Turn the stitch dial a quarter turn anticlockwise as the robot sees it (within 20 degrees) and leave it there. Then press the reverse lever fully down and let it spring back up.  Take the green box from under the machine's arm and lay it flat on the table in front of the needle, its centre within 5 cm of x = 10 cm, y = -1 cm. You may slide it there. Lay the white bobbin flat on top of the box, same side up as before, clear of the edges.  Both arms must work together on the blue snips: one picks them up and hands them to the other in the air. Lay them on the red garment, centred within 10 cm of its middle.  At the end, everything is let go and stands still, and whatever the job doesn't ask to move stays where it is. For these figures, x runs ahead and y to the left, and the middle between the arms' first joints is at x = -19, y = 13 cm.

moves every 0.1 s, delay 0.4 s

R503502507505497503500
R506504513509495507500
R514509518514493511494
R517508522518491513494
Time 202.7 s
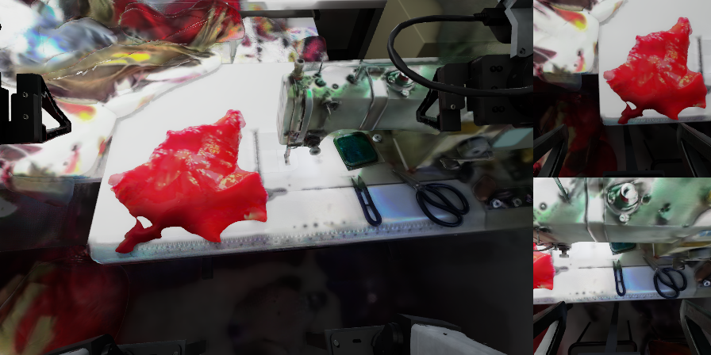C561 R563561311498587550600497509098 L428563301497590544600500506098

R520509520519492513492
R521509519518493512495
R522510516517495511500
R523511515516496511494
R525514515515496511494
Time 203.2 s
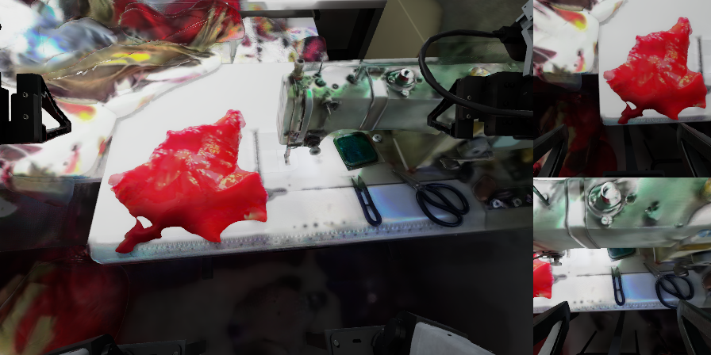C561 R572569315489581557599508508091 L428563301497590544600500506098

R526516515514496511500
R526519515513497512495
R526519514513497512495
R526518513513497512500
R527518513514498512494
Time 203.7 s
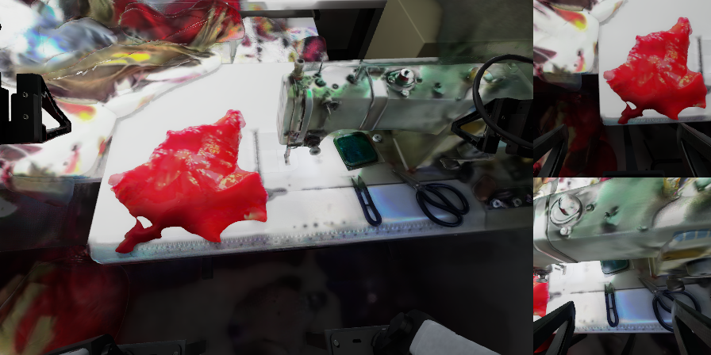C561 R586577317480571568598521506083 L428563301497590544600500506098

R526519512514498513494
R526520511513498513500
R526520511513498514494
R526521510512499514495
R524518509512499513500
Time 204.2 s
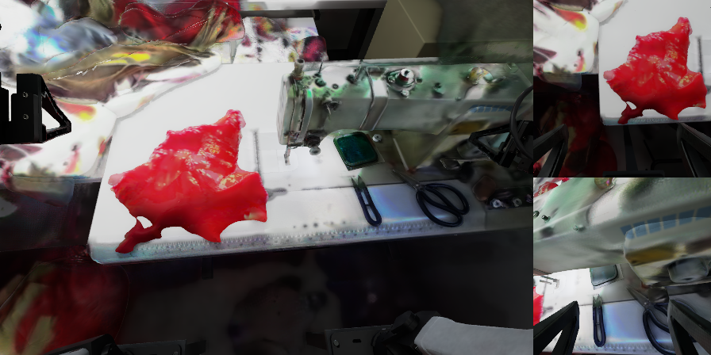C561 R598587320474561575594534505075 L428563301497590544600500506098

R516509508510498509500
R513505507509498507500
R512502507508499506500
R514502506507500506500
R512504504506500506500
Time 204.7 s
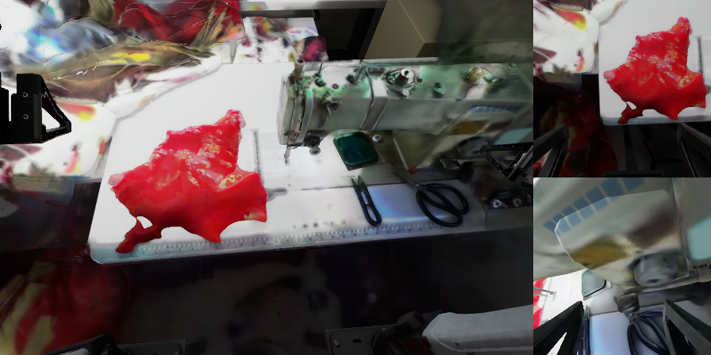C561 R612601322467548581586550505069 L428563301497590544600500506098

R510503504505500506500
R507500504505499506500
R506499504505499505495
R506499503504499505495
R505500502504499505500
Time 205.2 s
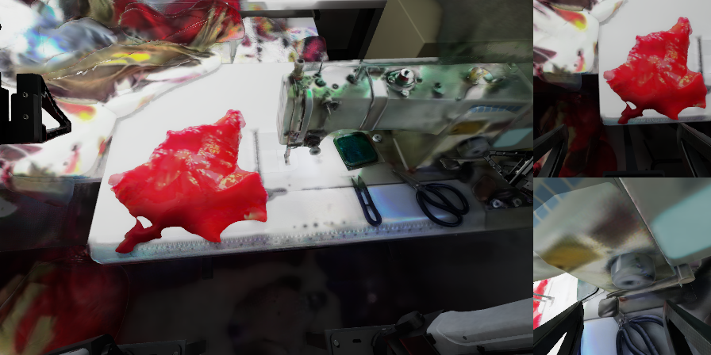C561 R617605323466543583584554506069 L428563301497590544600500506098

R505501502504500505500
R503500501503499505500
R501498501503499504500
R499496501503499504500
R498495501503499504500
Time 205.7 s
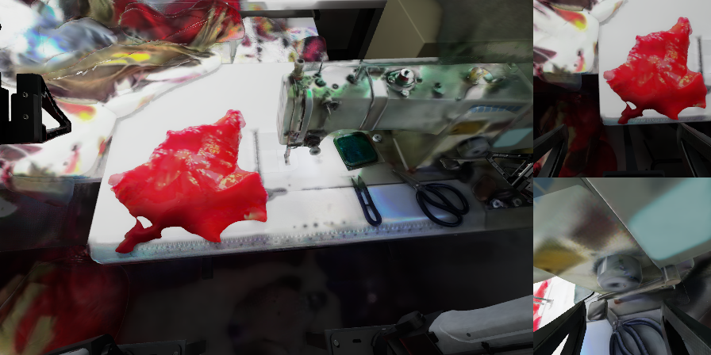C561 R620607324466541584582556506065 L428563301497590544600500506098

R498495501503499504500
R498495501503499504500
R498496500503499503500
R499498500
hold
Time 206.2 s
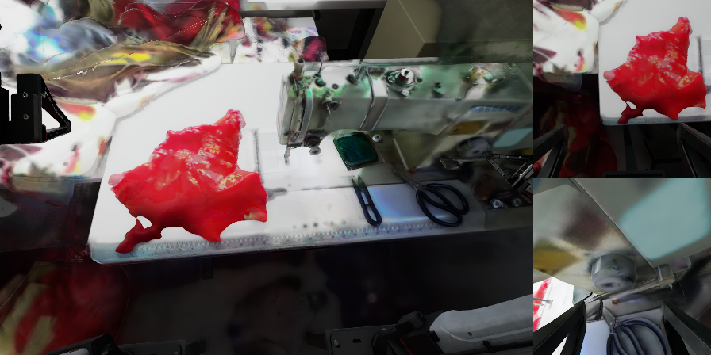C561 R621608324465541584582557506065 L428563301497590544600500506098

hold
hold
hold
hold
R501500510500501498500
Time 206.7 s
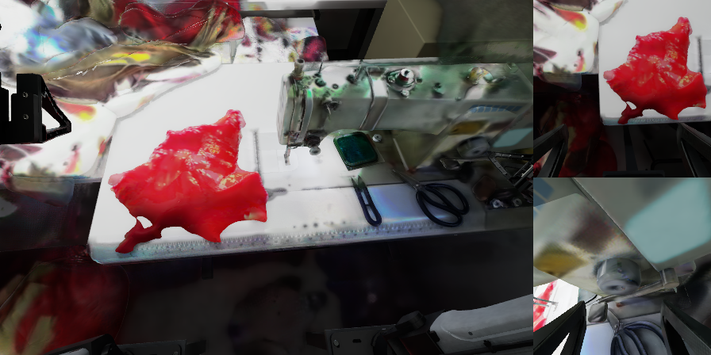C561 R620607324464537586580559509065 L428563301498590544600500506098

R501500518500502496500
R501501518500503496500
R497503518499502497500
R496505515498503498500
R496504514498503497500
R496504512498502497500
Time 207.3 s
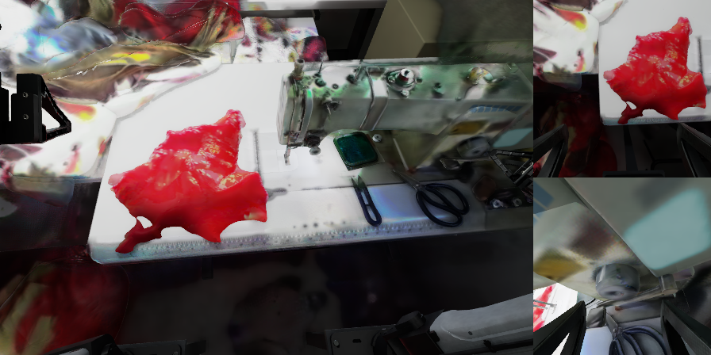C561 R621606327465536586582557510065 L428563301498590544600500506098

R498502508498502497500
R498503506498502498500
R496505504498502498500
R494507504497501499500
R492508504497501499500
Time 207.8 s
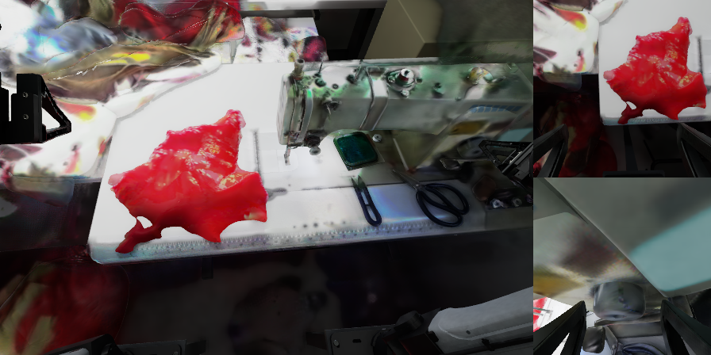C561 R619607332464536586582557510065 L428563301498590544600500506098

R495506503497501499500
R497506502497502499500
R498505501497502498500
R499505501498502498500
R498505500498502498500
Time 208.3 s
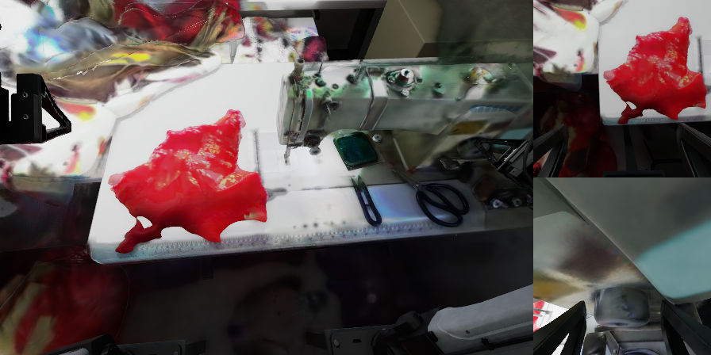C561 R617608334464536586582557511065 L428563301498590544600500506098

R498504500498502499500
R499502501
hold
hold
hold
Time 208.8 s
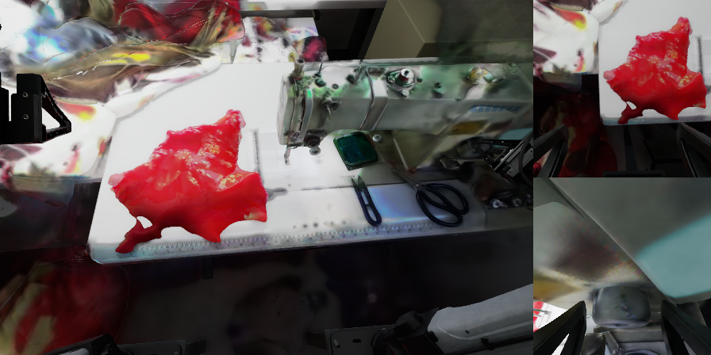C561 R617609334464537586582557510065 L428563301498590544600500506098

hold
hold
hold
R500500499499500500473
R500500499499500500473
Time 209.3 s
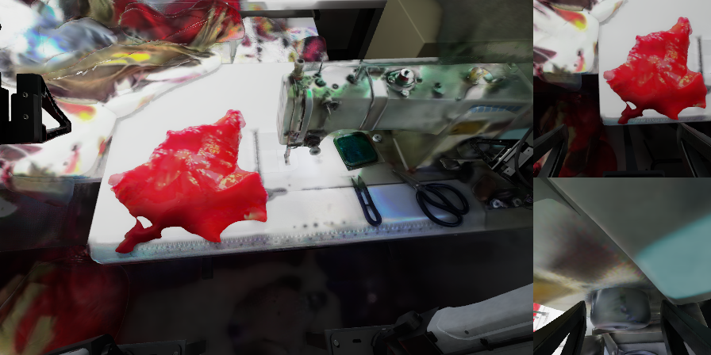C561 R617609334466538586582556508065 L428563301498590544600500506098

R501499499500500500486
R502500499500500499486
R502500499499500499486
hold
hold
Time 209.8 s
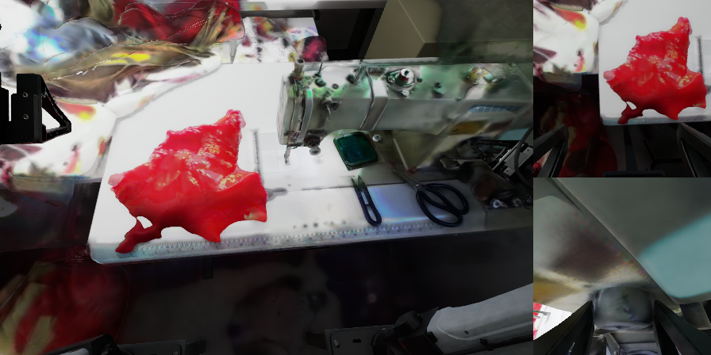C561 R616609334465538586582557508052 L428563301498590544600500506098

R501500500501500495490
R500500500501500491490
R499500500502500484490
R499499499503500479490
R500500499503500476490
R500500499503501475490
R500500499504500474490
R500500499504500474490
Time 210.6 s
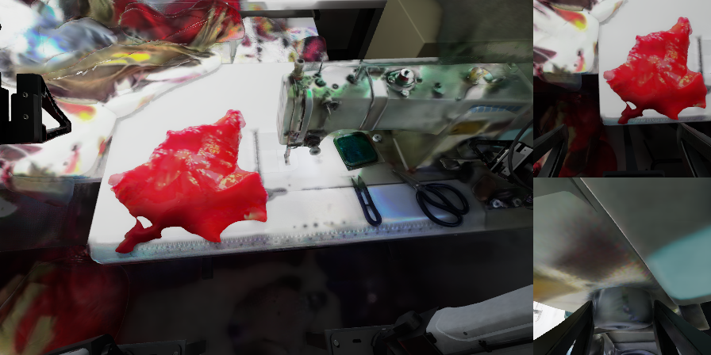C561 R616609334468541586587549509052 L428563301498590544600500506098

R499501499504500474490
R499501499504500474490
R500501499504500473490
R499501499504500474490
R499501499504500474490
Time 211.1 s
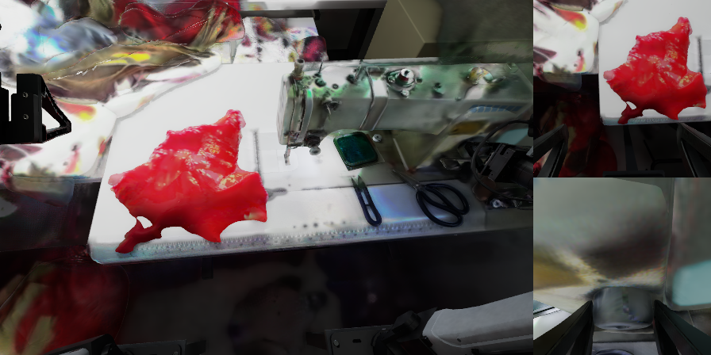C561 R615609334484547587598514510052 L428563301498590544600500506098

R499501499504499474490
R500501499504499474490
R499502499504499473490
R499502499504499472490
R499502499504499471490
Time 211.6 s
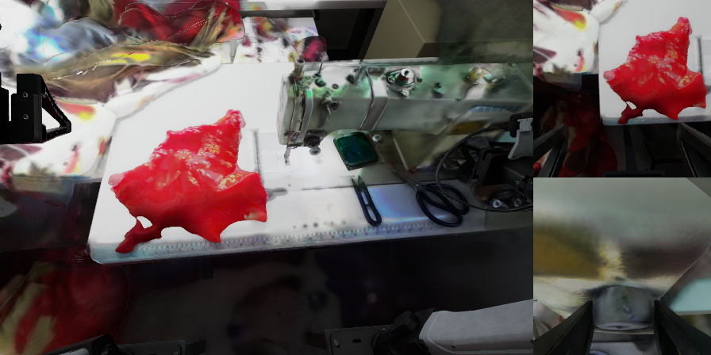C561 R614609334501547588598481510052 L428563301498590544600500506098

R500502499504499472490
R500502499503499472490
R500502499503498472490
R499502499503498471490
R499502499503498472490
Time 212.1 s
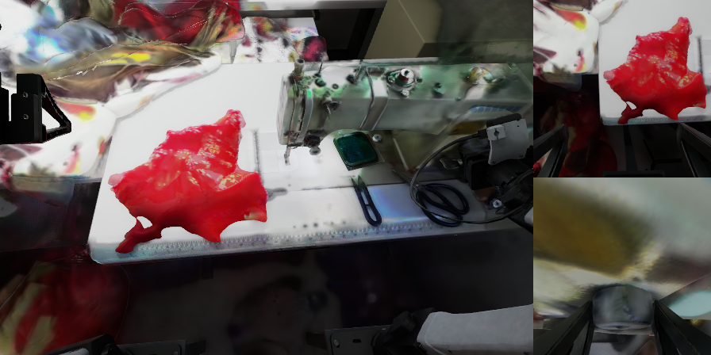C561 R613610334514542589588453509052 L428563301498590544600500506098

R499502499503497474490
R499502500502497481490
R499502500501497487490
R499502500501497491490
R498502500500496492490
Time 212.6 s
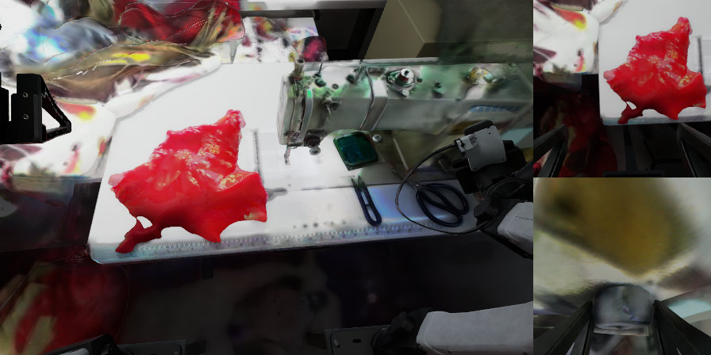C561 R613611334527533590567426507052 L428563301498590544600500506098

R498502500500496493490
R498502500500496494490
R499502500500497494490
R499502500500497495490
R499502500500497495490
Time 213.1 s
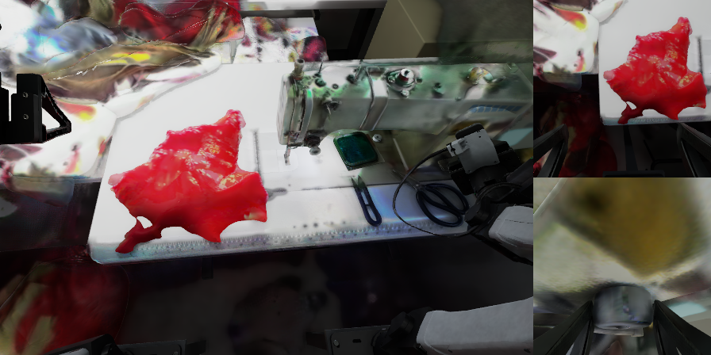C561 R613611334529531591563422506052 L428563301498590544600500506098

R499502500500497495490
R499502500500497495490
R499502500500497495514
R499502500500497496508
R499502500500498497506
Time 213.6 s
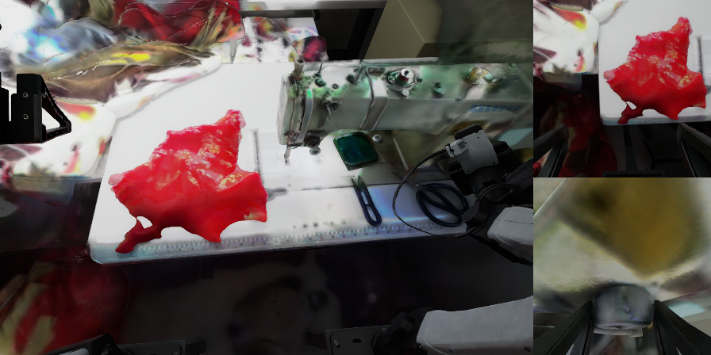C561 R613611334529530591562422506052 L428563301498590544600500506098

R497505500
R497504500500499503500
R498504500500499504500
R497504500500500504500
R491506494497499510500
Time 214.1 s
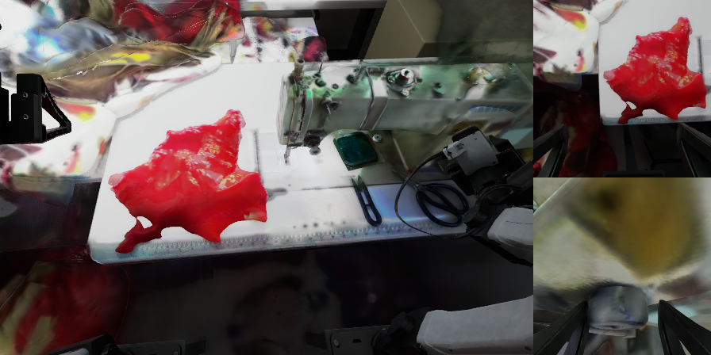C561 R613610334529529591555417508060 L428563301498590544600500506098

R484508488494499517500
R480508482492498523500
R477507480492497527500
R480504479492499529487
R484502479491501530488
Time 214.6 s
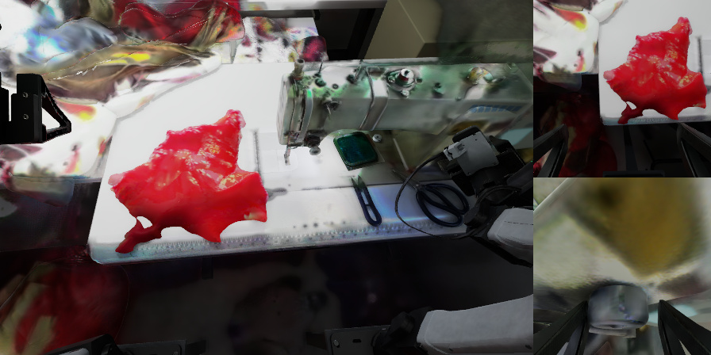C561 R613611333529530591559419508060 L428563301498590544600500506098

R482500485490502530481
R482498491489503529486
R482497494489503528479
R482495496489504526486
R483492497490503525481
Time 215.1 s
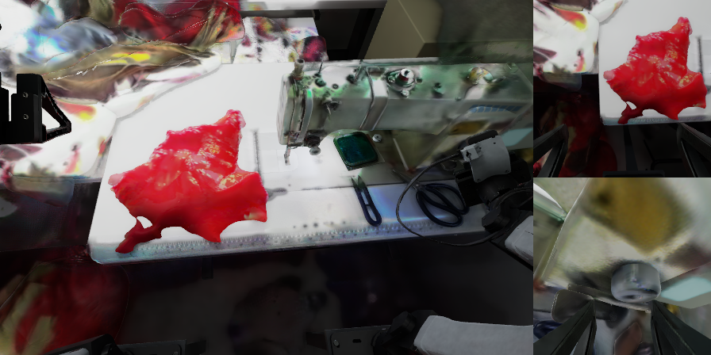C561 R608611326519544588580441512042 L428563301498590544600500506098

R482487499492503524487
R484488502493502523484
R486491504494502522490
R495500509496501518500
R503507513498501514500
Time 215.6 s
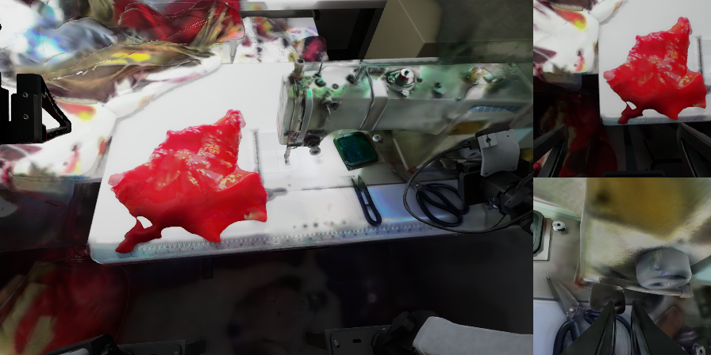C561 R604612324507561579595471513010 L428563301498590544600500506098

R507514511501500508500
R509518508503500503500
R508523501504500500500
R507527496503500499500
R506525494
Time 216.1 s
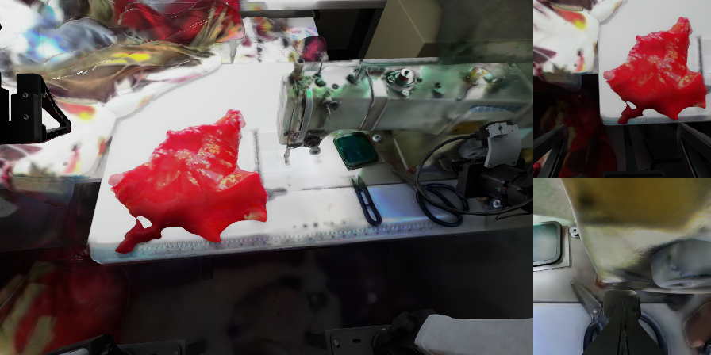C561 R602616326494567574599494513000 L428563301498590544600500506098

R503524490498501499500
R500524487495501500500
R498525485493502501500
R498526484492503503500
R497527483491503504500
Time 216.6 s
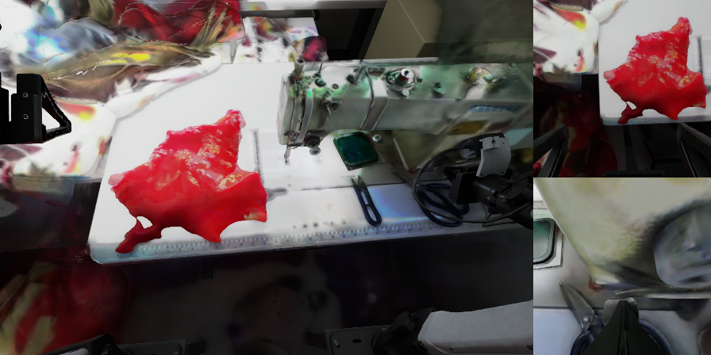C561 R604622327492561579599494514000 L428563301498590544600500506098

R497530481489503504500
R496532480488504505500
R495535478487504505500
R495537477485505505500
R495537477485505506500
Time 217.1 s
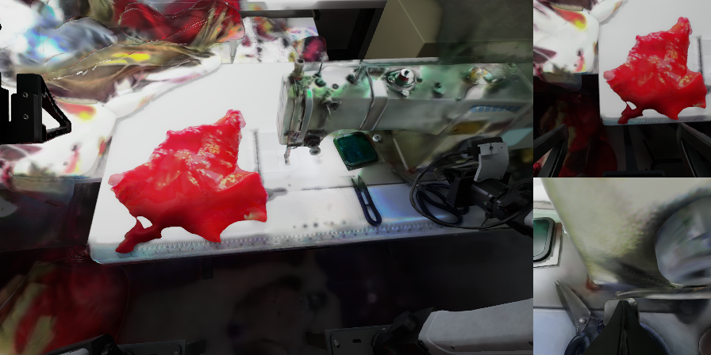C561 R604623327492558581599492515000 L428563301498590544600500506098

R495537477484505506500
R495537477484505506500
R495537477483505506500
R495537477483505505500
R495537477483505506500
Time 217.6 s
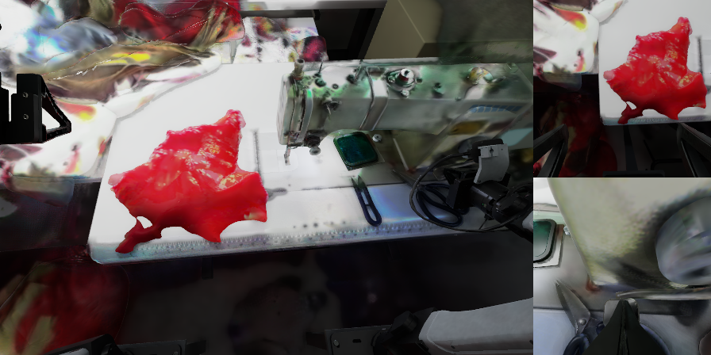C561 R604623327492555583598491516000 L428563301498590544600500506098

R495537477483505506500
R495537477483506506500
R495537477483506506500
R492523480480506508500
R490509484478506511500
R489492484477506510500
R489476485480506508500
R487463483487504503514
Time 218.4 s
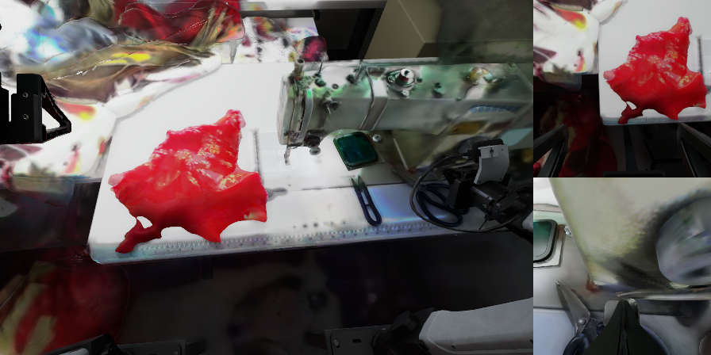C561 R604623327491555583598491516000 L428563301498590544600500506098

R486458482492502500507
R478472472494501500510
R473481468496501499505
R473489470498500498505
R469499473499499498513
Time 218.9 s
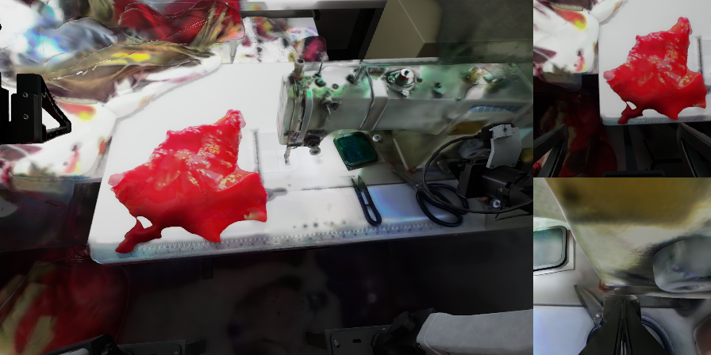C561 R601613325490566574599499514009 L428563301498590544600500506098

R468504479500499497512
R470505483501499496507
R472504487502500496513
R475504490502501496513
R474507491502501496507
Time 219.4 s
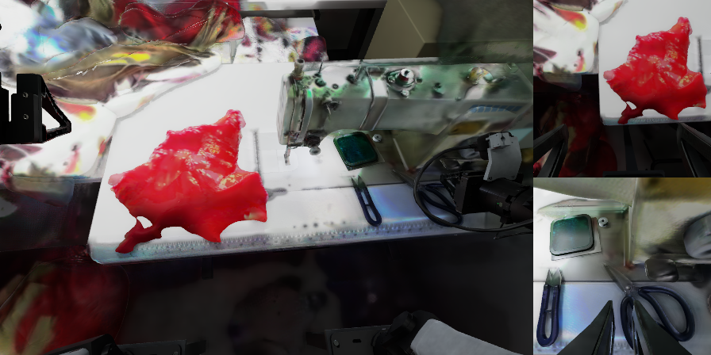C561 R589613313489570571599501514024 L428563301498590544600500506098

R475507492502500497511
R479504494503500497511
R483501496504500497506
R487499498504500496500
R491496500504501496500
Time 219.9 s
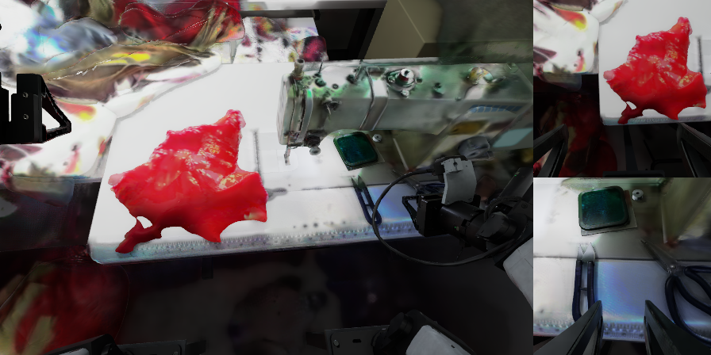C561 R574620306486572568598502518042 L428563301498590544600500506098

R494495502504500497505
R496494503505500497505
R496494503505499497500
R495493504505499497500
R495492504505499497500
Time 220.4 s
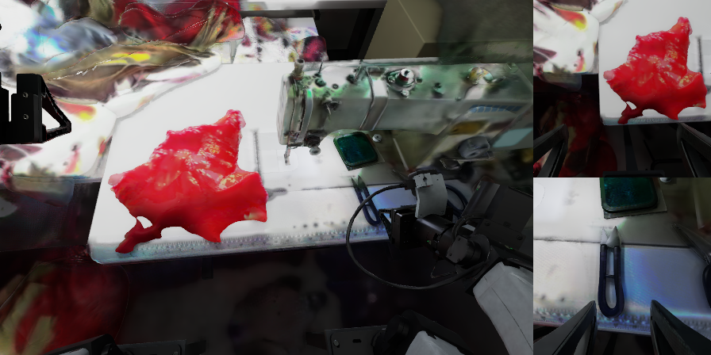C561 R566624303485573566598501521049 L428563301498590544600500506098

R496492504505499497500
R497492504505499498500
R499491505505500498500
R501490506505500498500
R502489506505500497500
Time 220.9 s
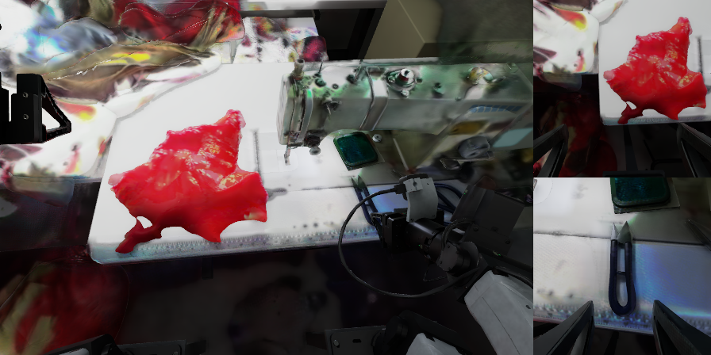C561 R563626301483574566597501523051 L428563301498590544600500506098

R502489507505500497500
R502489507505500497500
R502489507505500497500
R503490506505501498500
R503493505503501499500
R502495503
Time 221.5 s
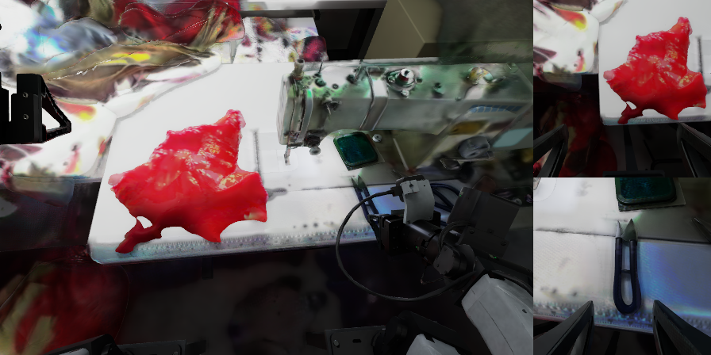C561 R562626301483573566597501524051 L428563301498590544600500506098

R501497502
R501498502
R501497502
R501498502
R500498501
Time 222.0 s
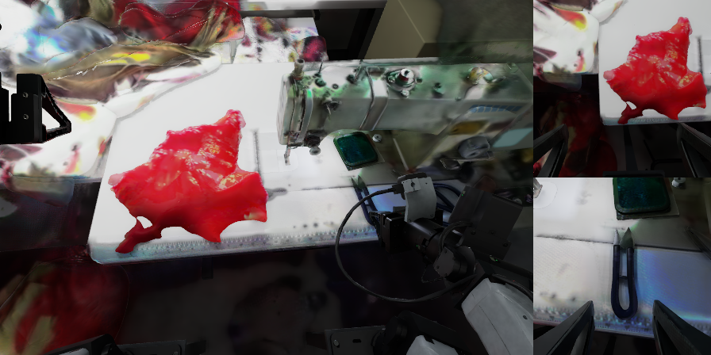C561 R563624302485571568597499523051 L428563301498590544600500506098

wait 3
R502504508504500498500
R504509516507500497500
R503517517507500497500
R500524511504500499500
R500519508504500499500
R500511505504500499500
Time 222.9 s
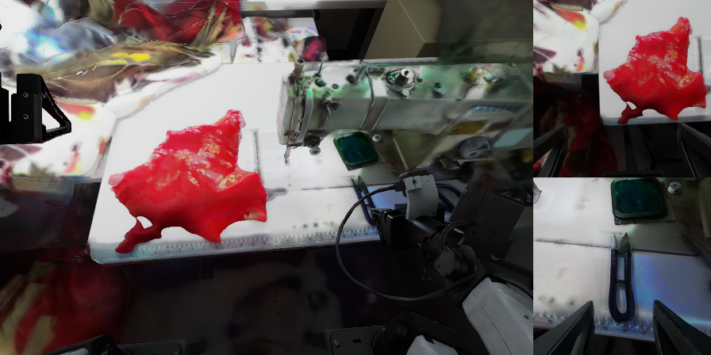C561 R564623305486569571597496523051 L428563301498590544600500506098

R499508502502500499500
R498510497
R497513493497500501500
R496515491496500501500
R496515491496500501500
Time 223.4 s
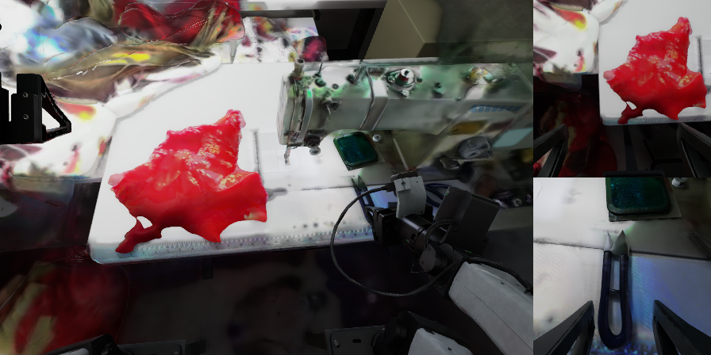C561 R564631308486568572597495523051 L428563301498590544600500506098

R496515491496500501500
R496513491496500501500
R497510492497500501500
R497508493
R498508493
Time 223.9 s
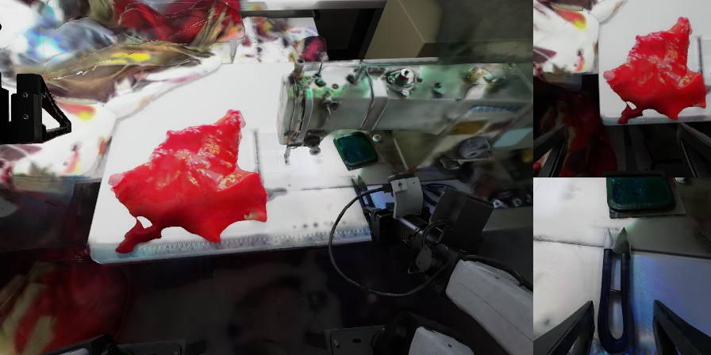C561 R563633307485570570597496524051 L428563301498590544600500506098

R498508493
R498508493
R498507494
R499504496
R499502498
R500500500
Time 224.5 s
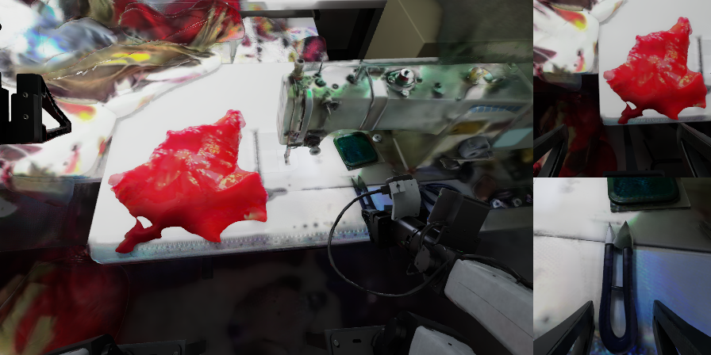C561 R563635306485571569597497524051 L428563301498590544600500506098

hold
hold
hold
R500500500500500500463
R500500500500500500463
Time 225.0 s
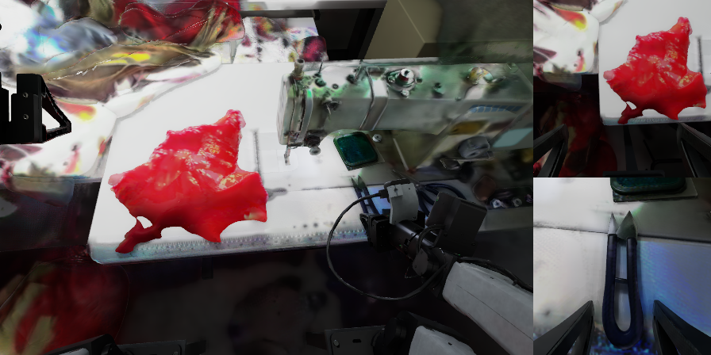C561 R562636305485571568597498524051 L428563301498590544600500506098

R500500500500500500481
R500500500500500500483
R500500500500500500483
R500500500500500500483
hold
hold
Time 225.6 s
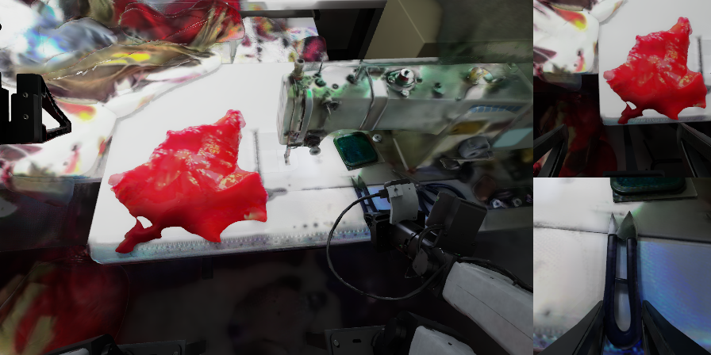C561 R562636305485571568597498524033 L428563301498590544600500506098

R497492492496500502490
R493485483491501503490
R492471488494503503490 L503503502500495500500
R493462496497505502490 L507506504499489499500
R494470498498505502490 L507507504499488499500
R485479499499502502490 L508508505500484499494
R474483501502499502490 L508509506500482499494
R468481504505497502490 L510509507500481498500
R466479506508497502490 L516511508500482498494
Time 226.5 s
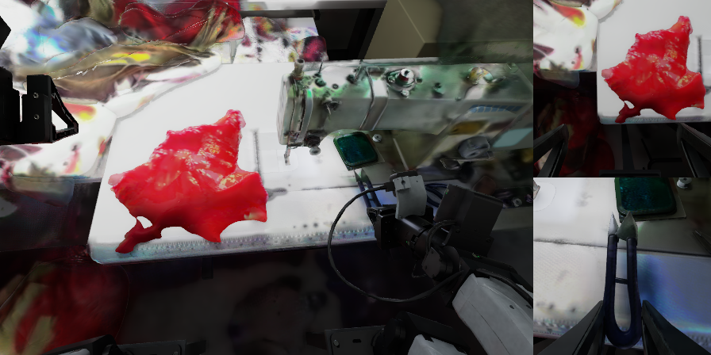C561 R560625305485570569597498523033 L431565301497590543600499509098

R466481507508497502490 L523515510498482498494
R464482508509496502490 L529520511497484497500
R478486508507499502490 L518515509498486498500
R478486508508499503490 L516516508498485499493
R473486508508498503490 L521516509497485499493
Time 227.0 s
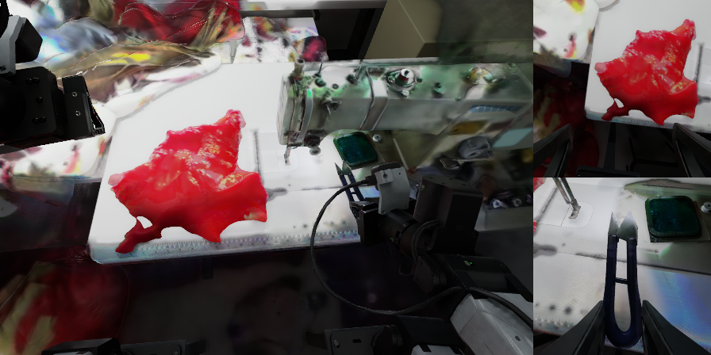C561 R545619305477567571595499532033 L440569303493592538597496525087

R461484506509494503490 L529520510496486498500
R473487506507497503490 L520517508497488499500
R475486507507498503490 L519516508497487499494
R471484508508497504490 L522516508497486499494
R460481507510494504490 L529520509495486499500
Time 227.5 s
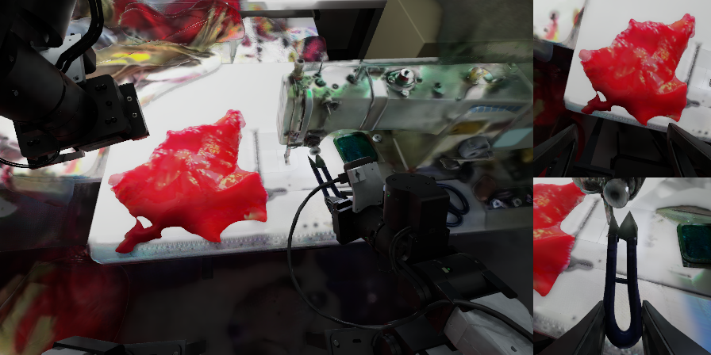C561 R531615306466561572590499543033 L452576305493595531593495536081

R471481508509496504490 L521514508497489499500
R471478510509497505490 L520511508498487499493
R465474510510496506490 L523510508498487499493
R455474509510493506490 L530515510496486499500
R466475509509496506490 L523513506496489500500
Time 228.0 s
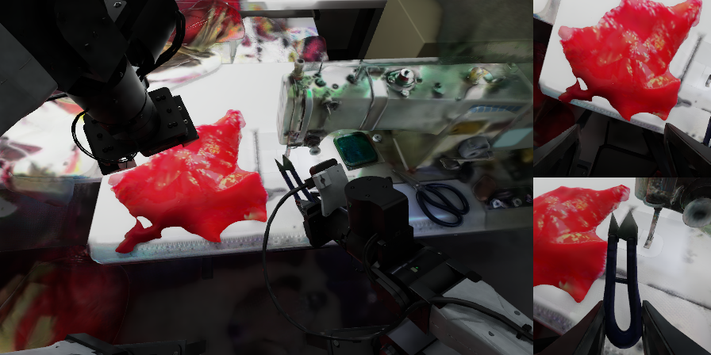C561 R518617304458559569585499553033 L464585307492597522589497546075

R470476509509497505490 L522514505496488500493
R469478507508496505490 L524514505496488500493
R463482505507494504490 L530516507495488499500
R467484505505495503490 L533520507493492500500
R473484505505497503490 L530520507493493501500
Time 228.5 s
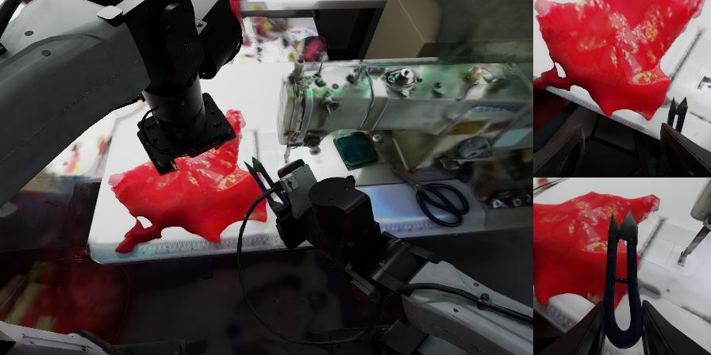C561 R506615304451556567580498560033 L474591310491598516582498556066

R482483507505499504490 L519512504495495501500
R489484507505501504490 L508514502498496501495
R494485508504502504490 L500516502500497500495
R495485507504502503490 L498514502
R495486507504501503490 L498515502
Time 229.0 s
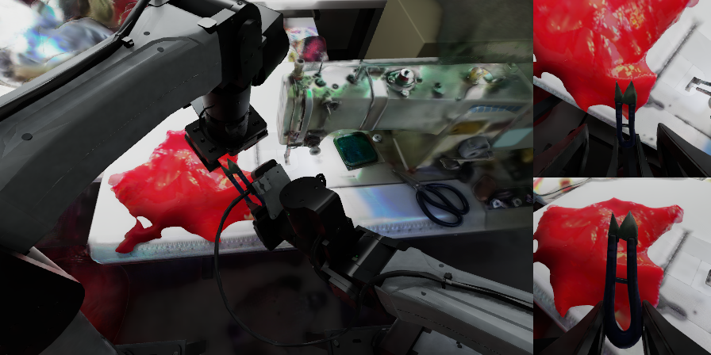C561 R495615303445555563574497567032 L488598315492599511578499563062

R495486507504501503490 L499513503
R495488506503501503490 L498515502
R497492504502501502490 L497511501
R498496502 L496509499
L494509497
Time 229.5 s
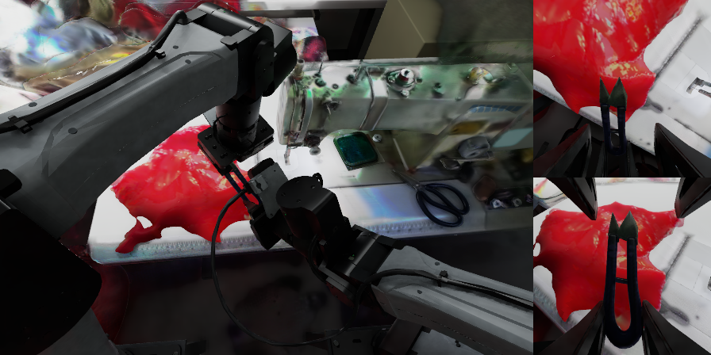C561 R495613304445553564574497567032 L489604316492599511577500564058

L493510495498499502500
L492508495498499502500
L492506496
L492505496498499502500
L493502497
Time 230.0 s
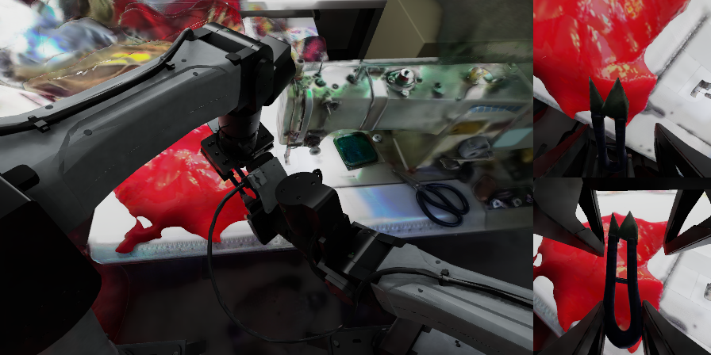C561 R494611305444551566575497566032 L489608316492599510577500564058

L493500497
L493500497
L493500497
L493500497
L493500497
